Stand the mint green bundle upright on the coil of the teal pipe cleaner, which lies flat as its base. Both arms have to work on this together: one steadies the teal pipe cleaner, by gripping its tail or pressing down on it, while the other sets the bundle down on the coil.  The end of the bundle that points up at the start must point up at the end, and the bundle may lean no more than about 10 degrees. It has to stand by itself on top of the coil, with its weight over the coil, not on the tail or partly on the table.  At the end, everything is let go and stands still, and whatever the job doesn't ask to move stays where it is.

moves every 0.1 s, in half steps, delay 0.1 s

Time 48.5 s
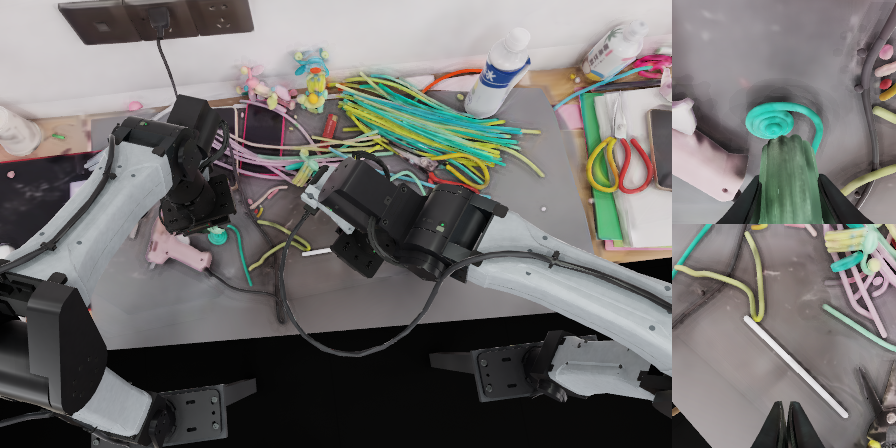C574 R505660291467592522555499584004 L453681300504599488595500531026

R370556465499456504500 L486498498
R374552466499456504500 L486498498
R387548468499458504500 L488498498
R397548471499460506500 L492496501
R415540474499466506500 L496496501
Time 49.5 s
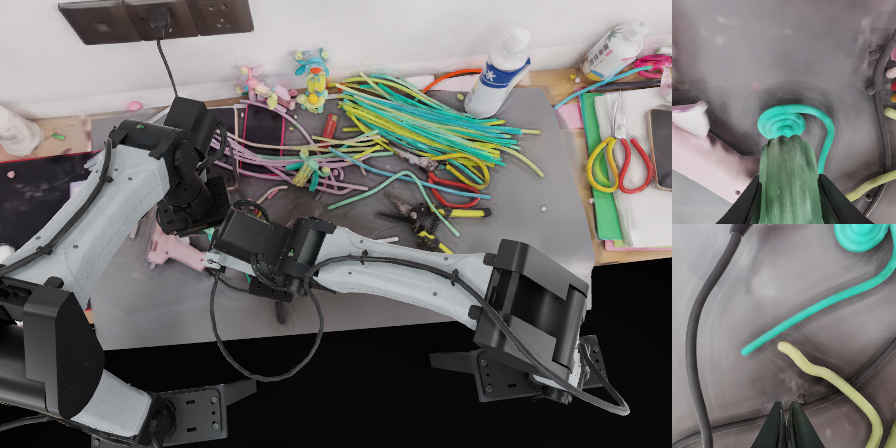C574 R474686282466594507518499598004 L452681300502599490596501529026

R475486494499492508500
R475488494499494508500
R477490495499494508500
R477490495499494506500
R483492493499496504500
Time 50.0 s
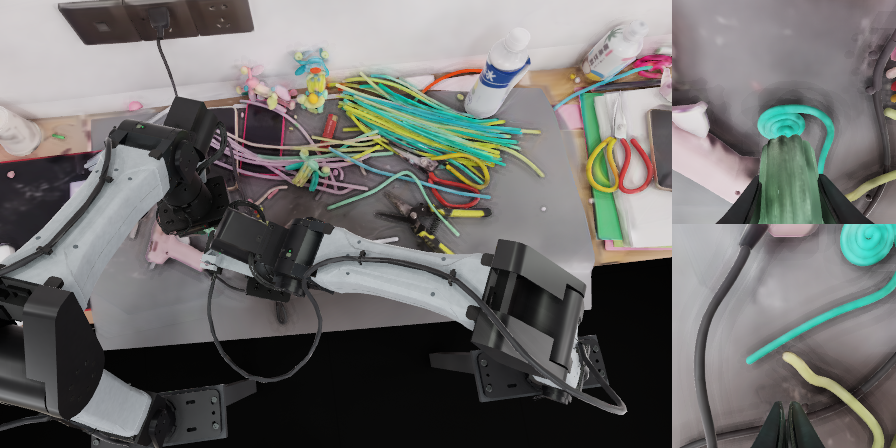C574 R472686282464593506516499599004 L452681300502599490596501529026

R489494494
R497498495
hold
hold
hold
R496502499500500500495
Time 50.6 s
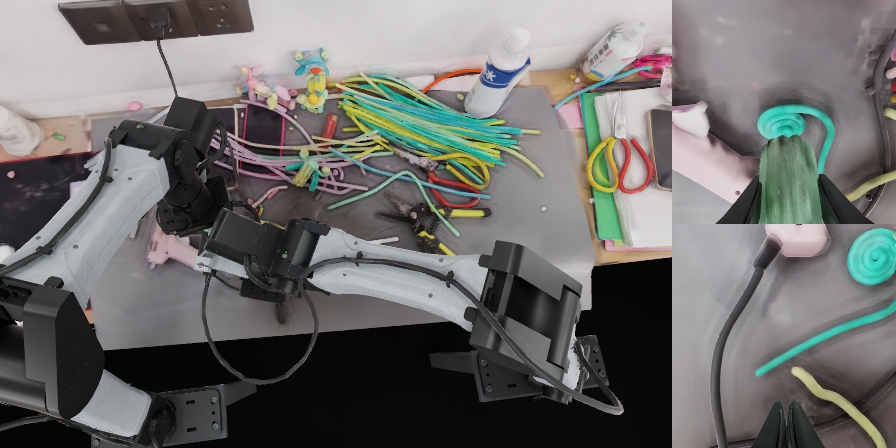C574 R470685281462592506514500599004 L452681300502599490596501529026

R490502497500500500495
R483508493
R477514489
R481526491
R487534494500502500507
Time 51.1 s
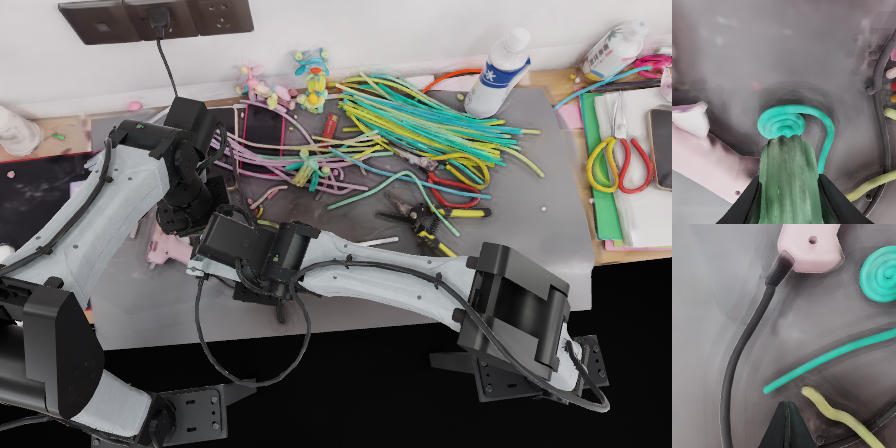C574 R467686280462592505513500599000 L452681300502599490596501529026

R492538499
R498540500
R508542499
R516546498497504493500
R521542497497504492500
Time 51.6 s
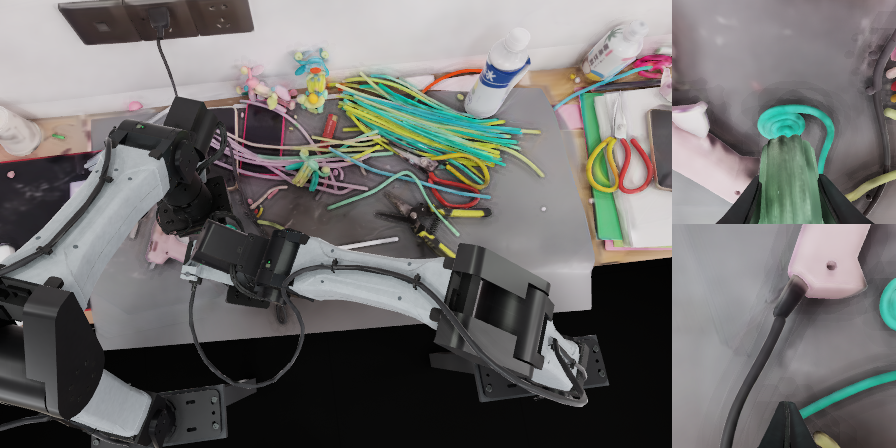C574 R462691280459591506512499599000 L452681300502599490596501529026

R521534497497504492500
R521528497497504493500
R518524499499504494500
R519524497499504494500
R519522497499504494500
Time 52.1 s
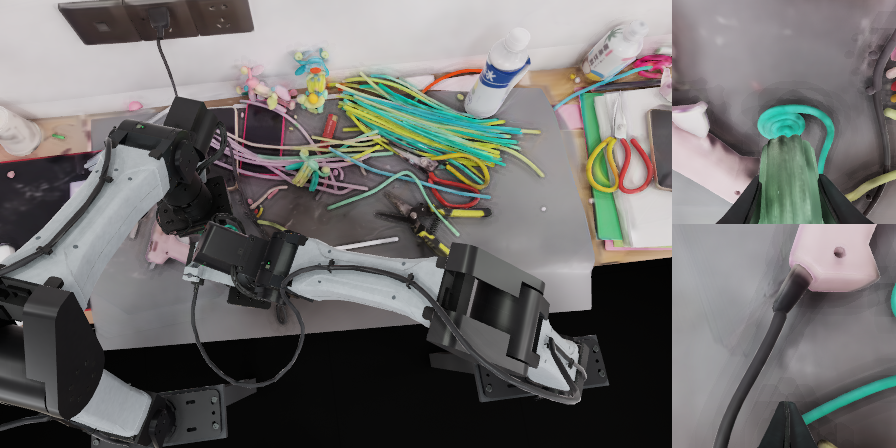C574 R463693280460591505512499599000 L452681300502599490596501529026

R519522497499504494500
R516516498499504496500
R508508501
R508508501
R508506501
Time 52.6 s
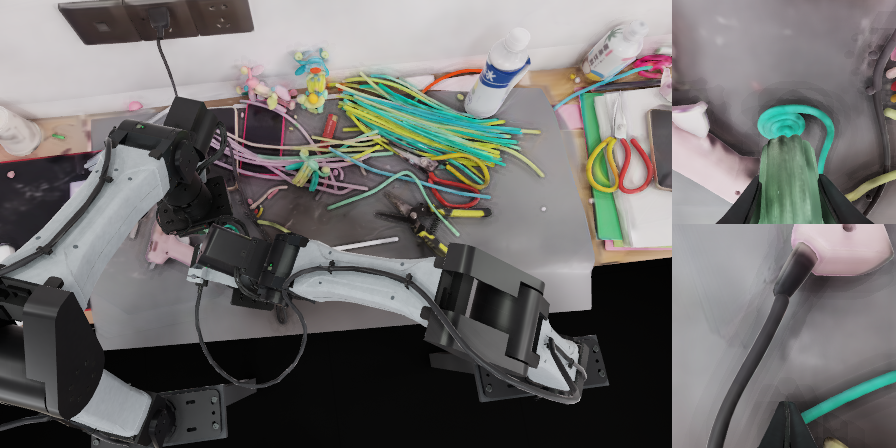C574 R464695279461592505513500599000 L452681300502599490596501529026

R508506501
R508506499
R508504499
R506504499
R506504499
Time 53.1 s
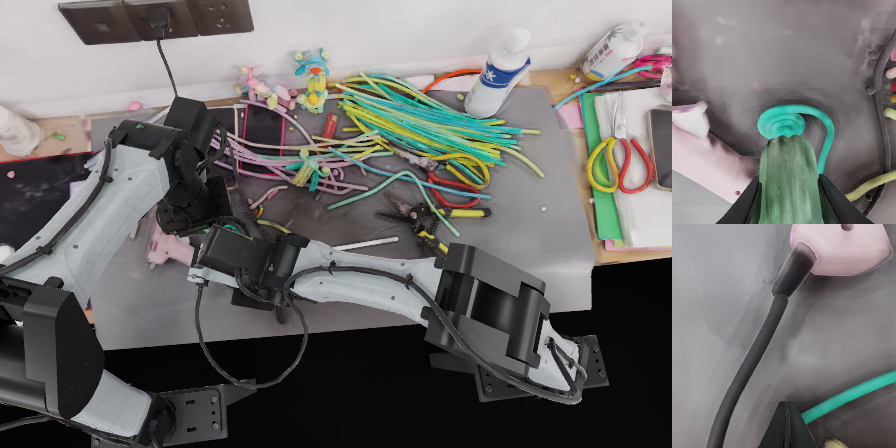C574 R464695279460592505513500599000 L452681300502599490596501529026

R506504499
R506504499
R506504499
R504504499
R504502501
R504502501
R502502500
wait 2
R502504500 L500502498
R502508500 L499504496
R504508501 L497510493
R504510501 L497516493
R504510499 L497520495
R504510499 L497520495
R504510499 L499520496
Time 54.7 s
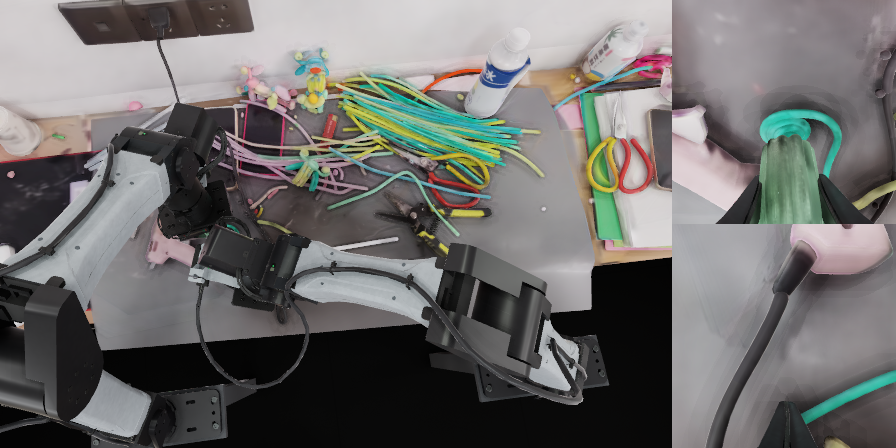C574 R464695279460591505513500599000 L451684300502600490595501530026

R504510501 L499520496
R504510501 L498516498
R504510501 L498512498
R502508498 L498510498
R502510498 L499510496
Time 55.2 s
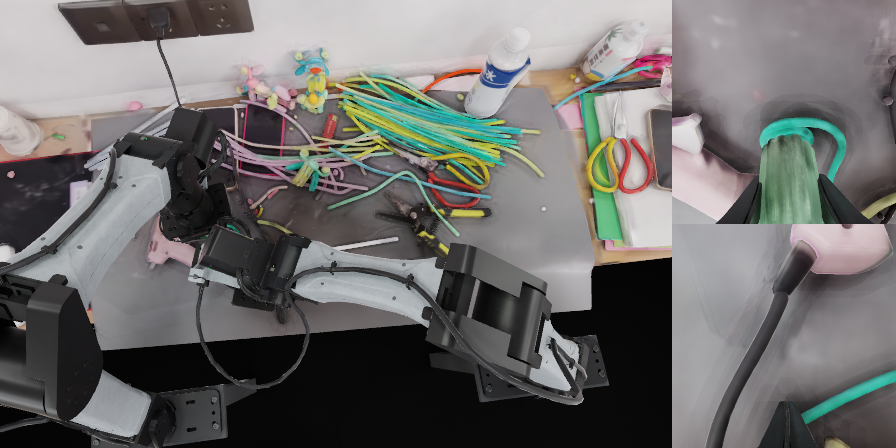C574 R464695279460591505513500599000 L451686299502600491595501530026

R504510499 L498510498
R504510501 L500508498
R504508499 L500508498
R502508498 L500508498
R502508498 L500508498
R504508501 L500508498
R504508501 L500506498
R502508498
R502508498
R502508498
R502508500
R502508500 L500500500500500500540
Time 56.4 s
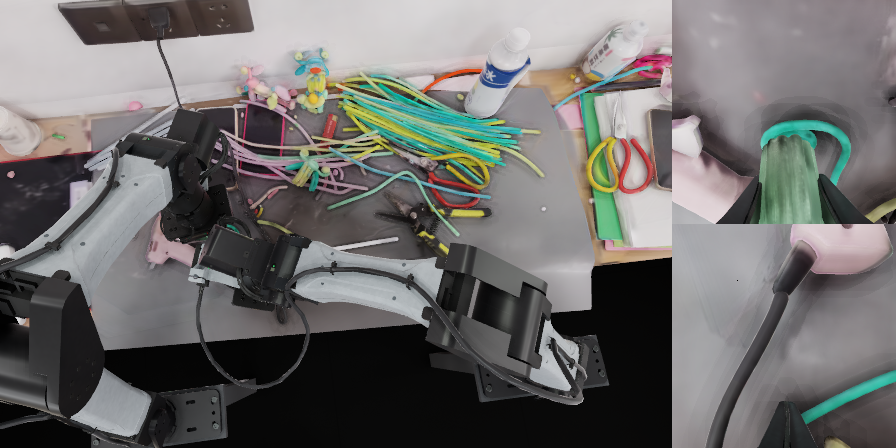C574 R464695279460591505513500599000 L451687299502599490596501530026

R502508498 L500500500500500500540
R502508498 L500500500500500500524
R504508499 L500500500500500500506
R504508501
R504508499
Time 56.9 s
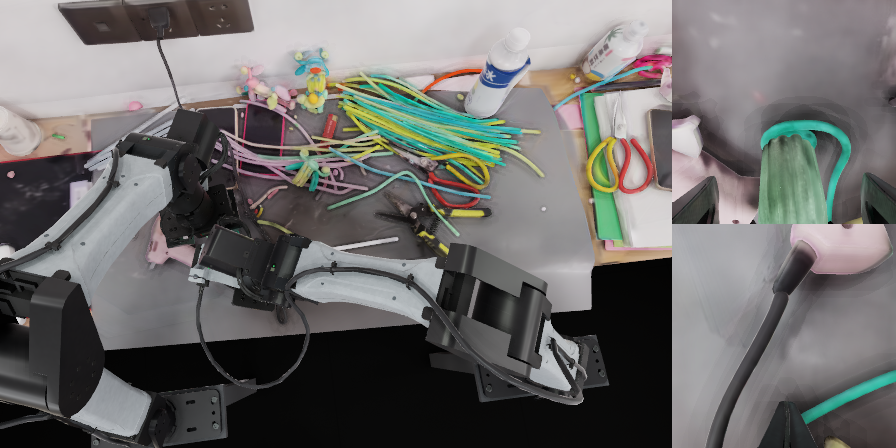C574 R464695279460591505513500599000 L451687299502599490596501530070

R502508498
R502510498
R502508500 L503488510502500498500
R504508501 L503476519506500499500
R496500501 L503464521506500499500
R488492502 L503452525508500499500
R488484502 L501446518506500499500
R485478506 L500440514
R487462506 L500436512506500499500
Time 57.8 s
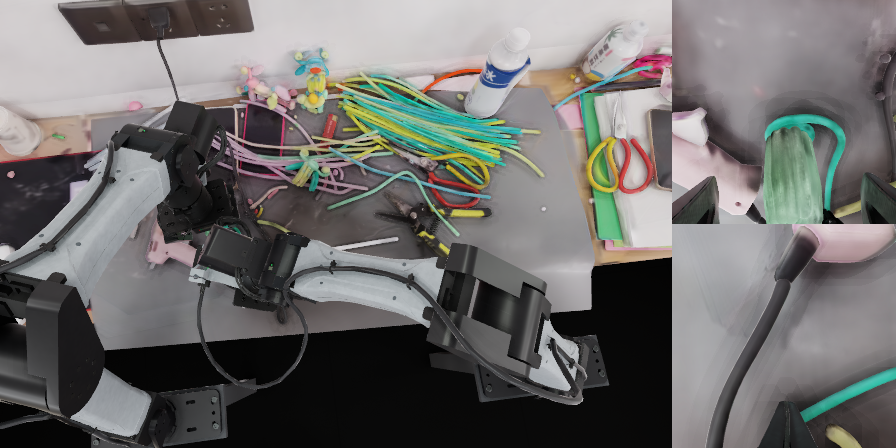C574 R465695279462592504513501599000 L451684300502599490596501529070

R489444505501500506500 L500434512506500499500
R495430503503500508500 L500434514508498497500
R497416504504500513500 L498438514508498497500
R489410507506500517500 L500444514510498497500
R479400509507500523500 L500448514512500498500
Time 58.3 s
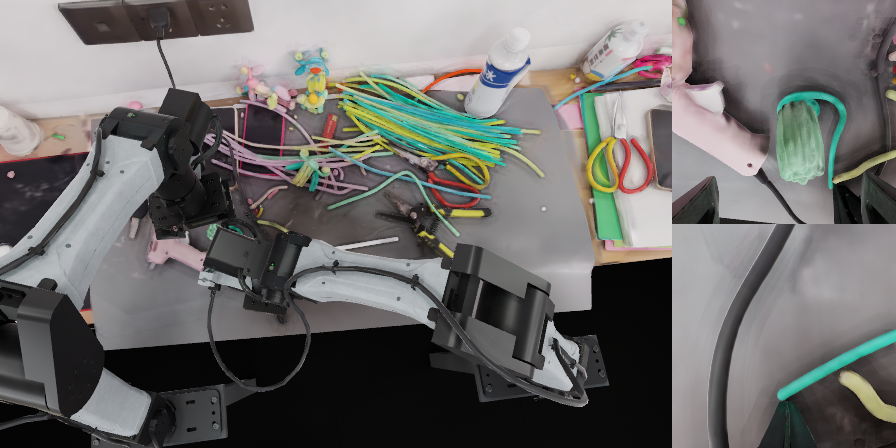C574 R472695277472596501513502599000 L451676299501599485596503529070

R470408512508500525500 L502456514512500498500
R468422512507500523500 L502460512512500498500
R468432512507500521500 L502464512510500497500
R468434512507500521500 L500464512510500497500
R468434512507500521500 L502464512510500497500
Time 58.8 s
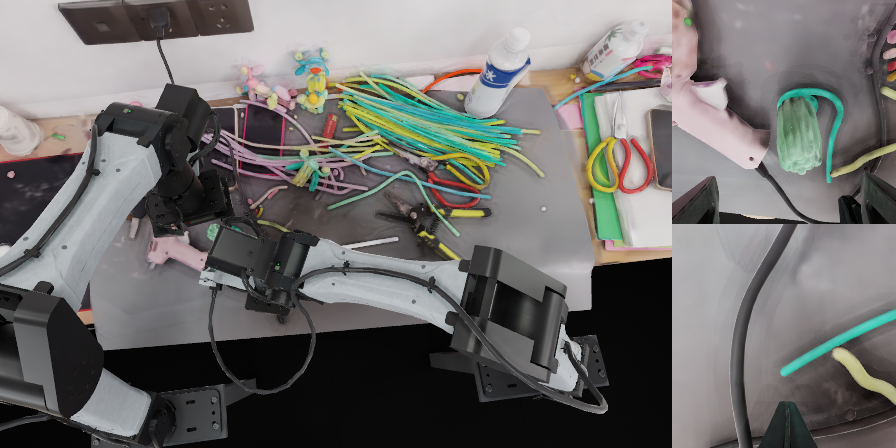C574 R473691276470595502513502599000 L451675299501599486596503529070

R466432513507500521500 L502466512510500497500
R468438512507500519500 L501472510510500497500
R470454510506500515500 L499482506506500499500
R477470509503498510500 L500494502
R485484506501498506500
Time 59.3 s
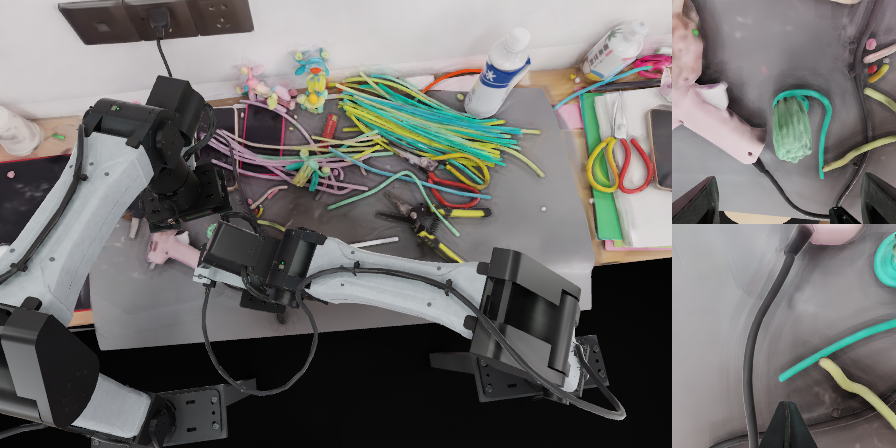C574 R470685277464593504513501599000 L451670301502600491596501529070

R493492503
R497498504
R497498504
hold
hold
hold
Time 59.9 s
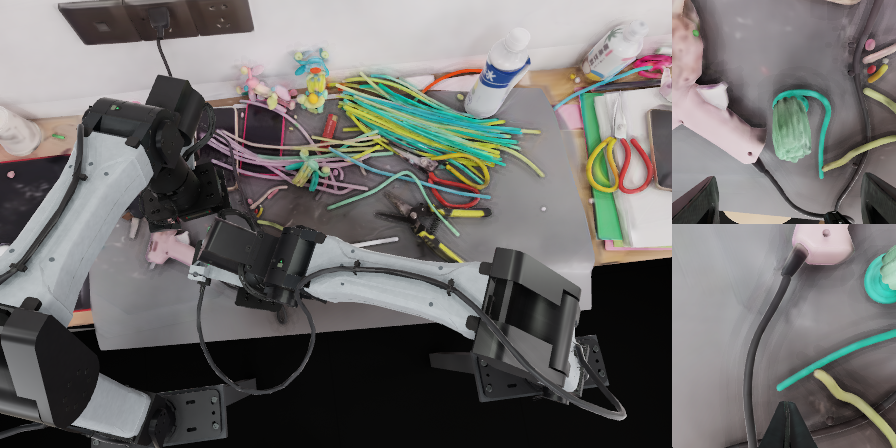C574 R469683278462592505513500599000 L451670301502600491596501529070

hold
hold
hold
hold
hold
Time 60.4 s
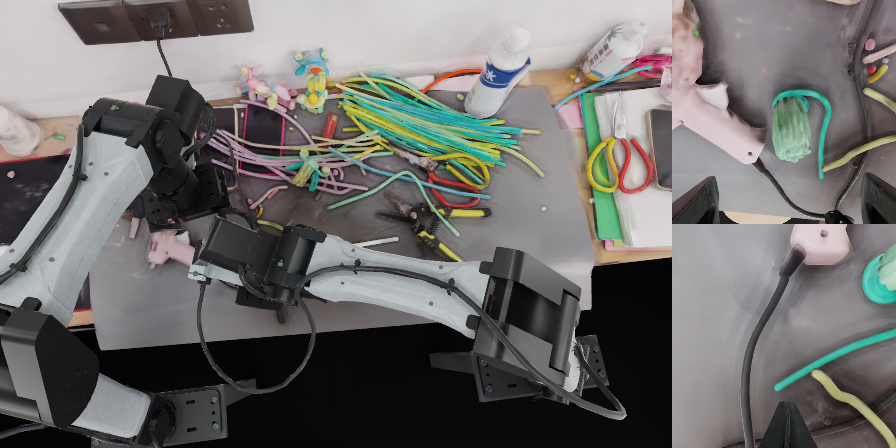C574 R469683278462592505513500599000 L451670301502600491596501529070

hold
hold
hold
hold
hold
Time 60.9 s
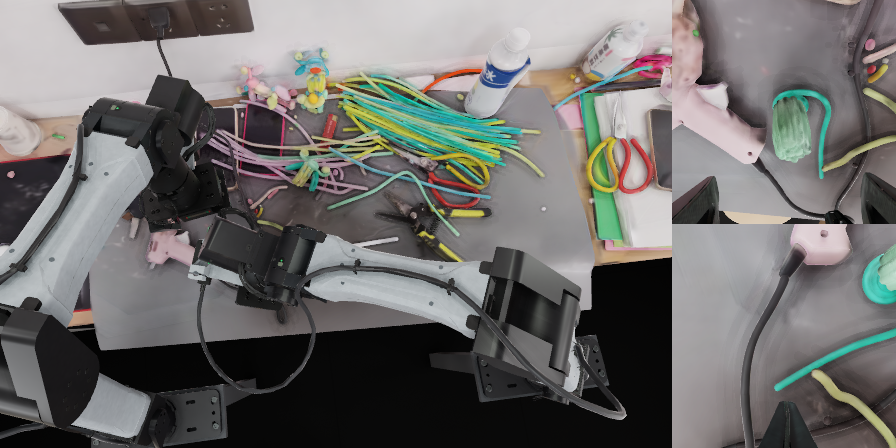C574 R469683278462592505513500599000 L451670301502600491596501529070

hold
hold
hold
hold
hold
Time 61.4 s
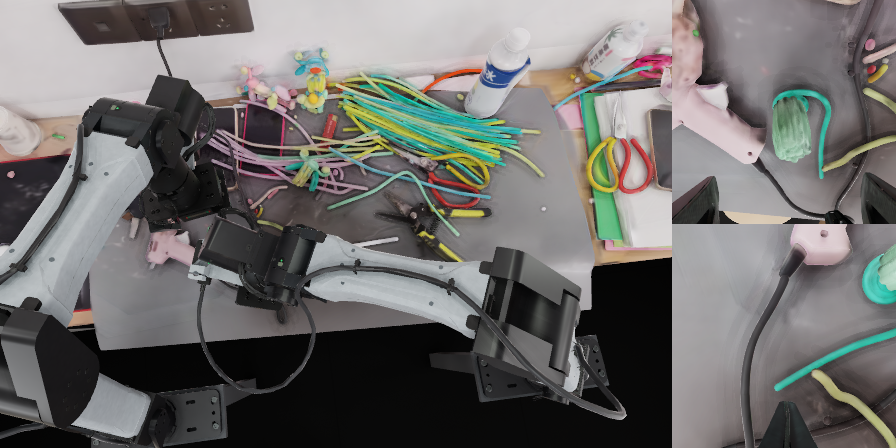C574 R469683278462592505513500599000 L451670301502600491596501529070

done
